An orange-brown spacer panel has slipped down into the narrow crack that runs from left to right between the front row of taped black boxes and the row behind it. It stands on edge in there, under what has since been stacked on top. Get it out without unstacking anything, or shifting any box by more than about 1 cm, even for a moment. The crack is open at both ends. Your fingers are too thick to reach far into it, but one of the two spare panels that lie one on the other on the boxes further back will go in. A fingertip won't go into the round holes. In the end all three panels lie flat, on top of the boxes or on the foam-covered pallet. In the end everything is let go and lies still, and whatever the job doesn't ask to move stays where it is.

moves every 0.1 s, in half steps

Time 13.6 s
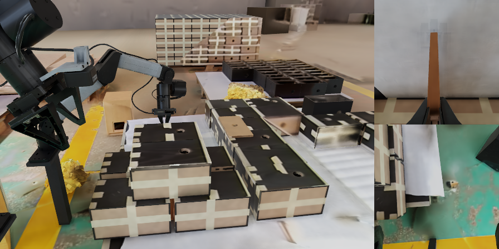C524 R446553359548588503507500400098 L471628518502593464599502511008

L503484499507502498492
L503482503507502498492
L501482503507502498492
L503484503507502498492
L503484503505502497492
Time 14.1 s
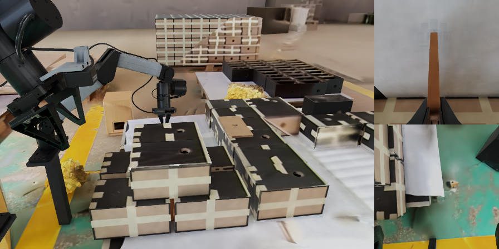C524 R446553359548588503507500400098 L471627518503594465599501511008

L501490503
hold
hold
hold
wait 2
R512510508501508503500 L501504496
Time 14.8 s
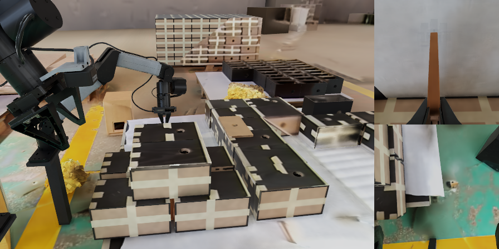C524 R446553359548588503507500400098 L471626518503594466599500511008

R523520514504516506500 L501506492
R543538524508530509500 L499510485496500501492
R555552524509542511500 L497514478493500502492
R545544517507540511500 L496512480493500502492
R544544514507546511495 L496514473491498501492
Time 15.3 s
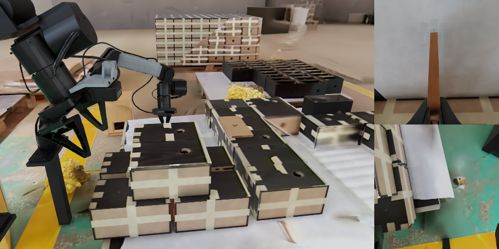C524 R453560365543591501493505400097 L472628517503594466600500509008

R549544518507548511495 L500514468489498501492
R545538517506542508500 L499510470489498501492
R549542518508546509500 L500506462489498501492
R556536520507548504500 L501506458492498499492
R551526519506542502500 L500504462492498499492
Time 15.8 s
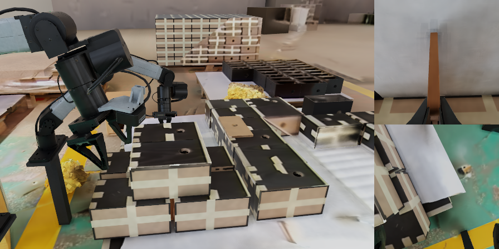C524 R461571371532595496470507405094 L472629512503593464600500509008

R556524520506544502495 L500502456491498501492
R562522522506548500495 L499502451493496502492
R553516517506542500500 L499502458493496502492
R551530519506544502500 L498500453493496502492
R554534522508548502500 L500502449493496502492
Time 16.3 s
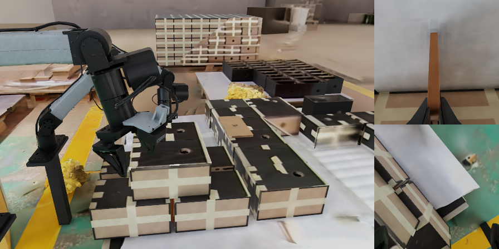C524 R470579376525597494448508415090 L473629506504593465600499509008

R544524519506540502500 L498502455493496502492
R543536518505544504495 L498504449491498501492
R544542519507548504495 L498504447491498503492
R536530514506538502500 L497504457492498504492
R533542515507540504500 L499504451493498502492
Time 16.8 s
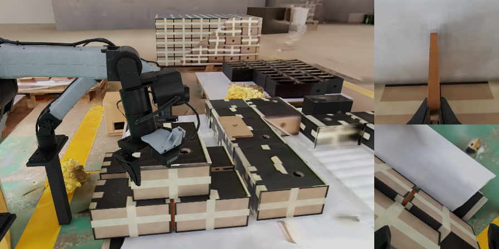C524 R477590380517598492428507431085 L474629499504593464600500509008

R536548518507546504500 L499504445493496502492
R539562523511552506495 L499504439492496504492
R536578526512556508495 L501502433491496503492
R534578526515556507500 L500502435491496501492
R532576525515558507500 L498502436491496501492
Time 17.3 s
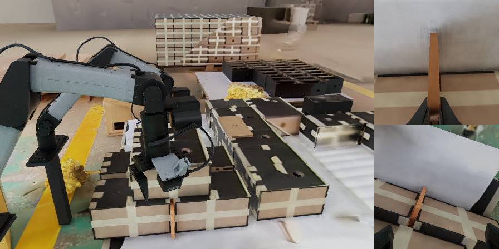C524 R481603382507600493412503452081 L475630490504594465600499509008

R525548521512542502500 L498500453491496501492
R525548519512542502494 L499502451491496503492
R527556519511542504494 L499502451492496504492
R524556516509538505500 L498502453493498502492
R520566517507530504489 L497502463491498501492
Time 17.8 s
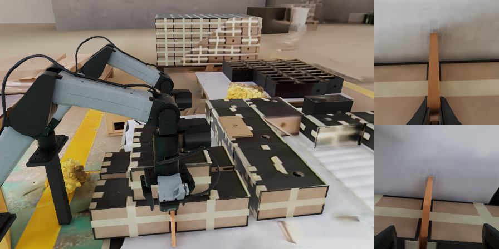C524 R484617386500600498403500478072 L476629482504594465600500509008

R518560514506524500489 L495502477491498501492
R513558511506520500494 L494502486491498501492
R498556506504514508500 L495502488493498502492
R492556504501510509486 L495502488493498502492
R494550504500506506487 L495502488493498502492
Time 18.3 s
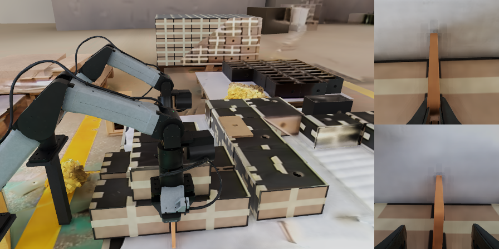C524 R487625388501600501401502486054 L476629481504593464600500510008

R495546503501504504494 L495502488493498502492
R496544501501504504500 L497502491494498500492
R496540501501504504500 L498500493
R493538502498504506500 L497498495
R493538502498502506500
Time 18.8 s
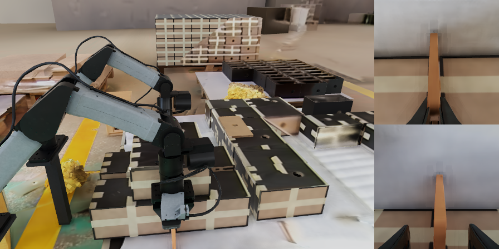C524 R487630388501600501401502487051 L475630480504592462599501511008

R496538501
R496534501
R494528500
R494524500
R494520500
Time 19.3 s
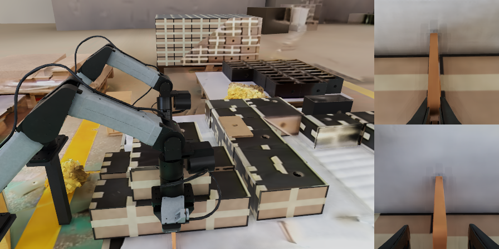C524 R487632388501600501401501487051 L475629480504592461599501511008

R496520501
R496520501
R496518501
R496516501
R496510501
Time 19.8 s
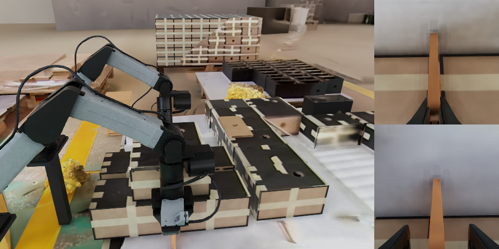C524 R486634388500600501401500488051 L475629480504592461599500511008

R499504502
R500502500
hold
hold
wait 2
R503500499500502500479
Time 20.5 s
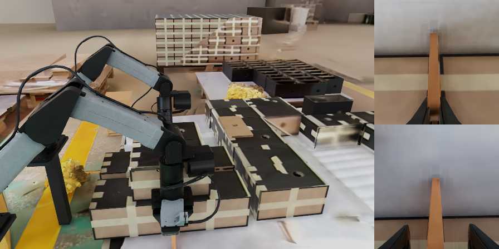C524 R486634388499600501401499488046 L475629480504592461599500511008

R504500499500500500479
R504500499500500500460
R506496500501500498470
R506492500501500498491
R503492499500500500493
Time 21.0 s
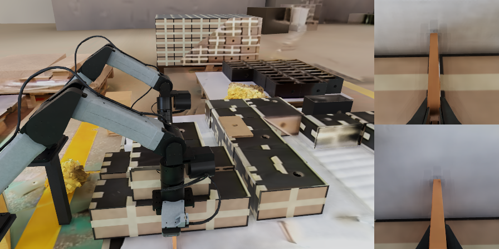C524 R487635388500600501401500489009 L475629480504592461599500511008

R503492499500500500492
R503492499500500500492
R508492482 L500502521
R511492466501500496492 L498502537502500501492
R512492443 L496502564
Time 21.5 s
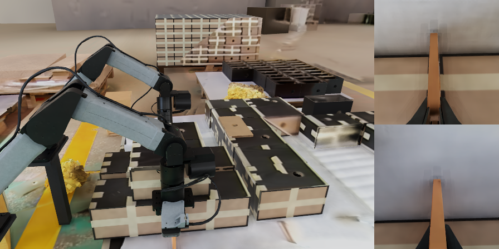C524 R487635387499600501401499489009 L475629480504592461599500511008

R515492423 L495502587
R512492411 L495504608
R509492413 L495510614
R510492417 L497518615
R510492417 L497520615
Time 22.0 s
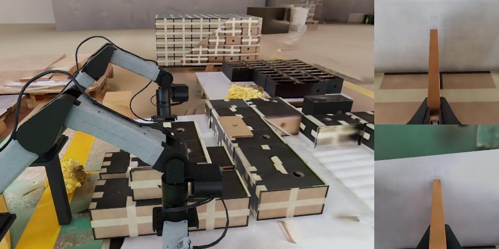C524 R489635370499600501400499490009 L473626497504592461599500511008

R512492418 L497522615
R516492419499496496492 L495524612
R517476421491496495492 L492528609504502501492
R516460423481496494492 L491528611
R517462447482496492492 L492530584
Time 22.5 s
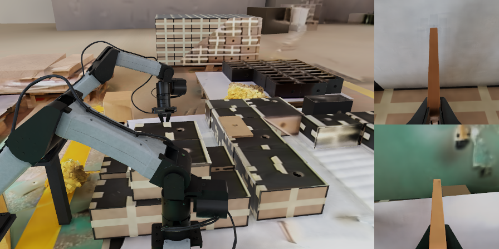C524 R490634355499600497401499490009 L472625515506592461599498510008

R516448444476496490492 L494524584507498498492
R515432435470498488492 L494516590510494495492
R515434440472498489492 L494518578509494497492
R517418442480496472492 L493512567516486490492
R517400449489494456492 L495506553522482484492
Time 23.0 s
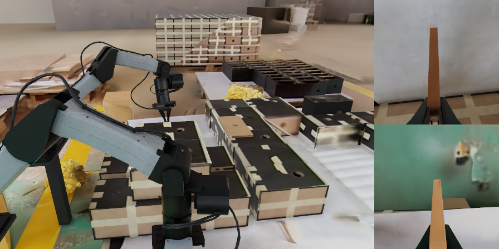C524 R491630350504599489401503487009 L474625527516593467598488513008

R509390459498492447492 L489484541523476480492
R504388476509488446492 L490456543526470477492
R500402494515484448492 L493450548529466476492
R496414505520482452492 L488454549527462475492
R494418511522480452492 L486462550524462476492
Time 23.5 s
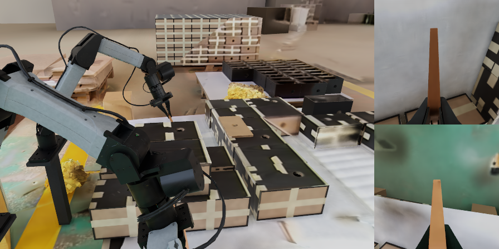C524 R493615345537592493408536483009 L476616531543590488589460521008

R498416512522480450492 L484466549524460478492
R500410513524480447492 L485466552524460476492
R499410515524480447492 L487466555524460476492
R494410517524480447492 L489464553525460474492
R494410519524478447492 L491464554523460474492
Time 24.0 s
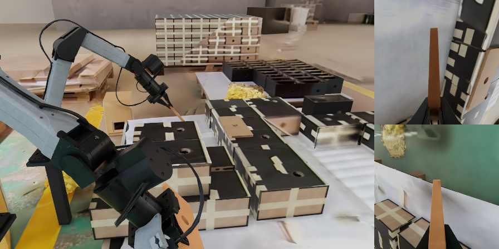C524 R495603345565576508426565482009 L478606537564576513572435526008

R494410519524478447492 L493466553523460474492
R493408521524476447492 L495468553523460474492
R489410526525476447492 L500472552526458473492
R487412534525476447492 L505474550524460472492
R485418552527478450492 L511478550524460472492
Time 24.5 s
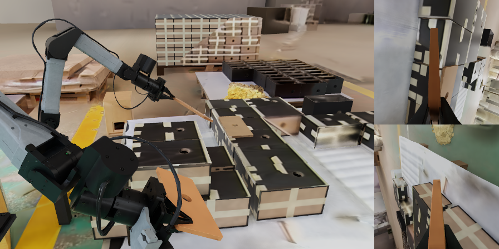C524 R497591346585547522455588484009 L481598544576553537548415523008

R480426567529478450492 L514482553524460472492
R479446586525480462492 L516496554520460477492
R476468600521482473492 L517522552514464483492
R479478611517484480492 L519548550509466490492
R480476582513490485492 L511556544505472497492
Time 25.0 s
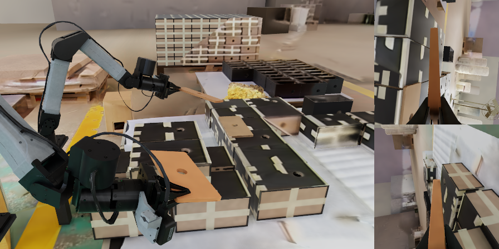C524 R496587362590525536477597490009 L487591549578530554526405515008

R484476568511496485492 L523554545506472496492
R486476569510500482492 L542546551510472489492
R488480576511500480492 L559546557511472485492
R487490561510500489492 L545540550508476490492
R490500558509502490492 L545542550508476490492
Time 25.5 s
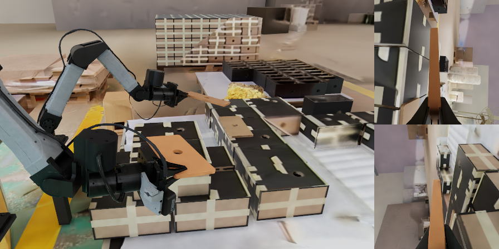C524 R494584378590513541489599493009 L496599554575521562518402511008

R492508563510502489492 L554538553509476486492
R493512573510502489492 L568546556509476486492
R490512556508502494492 L547550543504480493492
R491514541508504494492 L545552544505480491492
R491512539508504490492 L552548548508478488492
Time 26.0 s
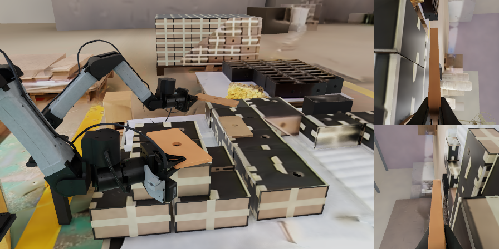C524 R494586391590506544495600496009 L507604559573513567512401507008

R492522544508504490492 L565552553511478487492
R491522535506504496492 L543554541507480492492
R493526515505504497492 L533562536506482494492
R494522498505506497492 L528556536506482494492
R494526494505504497492 L528552536507482492492
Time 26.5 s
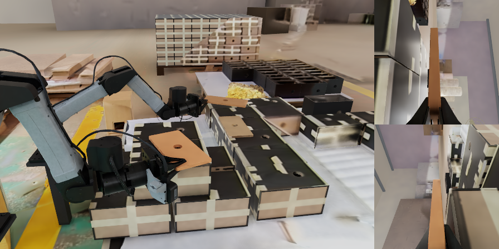C524 R494592398590501544500600498009 L519610564571504571503400503008

R491526495 L521556532506482496492
R490512497 L508550526503484499492
R490504497 L500550521502486501492
R490500497 L494548519502488501492
R490500497 L492550518502488501492
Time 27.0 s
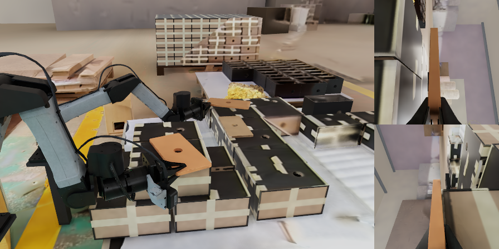C524 R494595398590501543499600500009 L523615566569500573500400500008

R490500497 L490554518499488502492
R490500497 L490552518499488502492
R492500498 L492548518500488500492
R494500500 L493546517501490498492
R496500501 L491544516500490500492
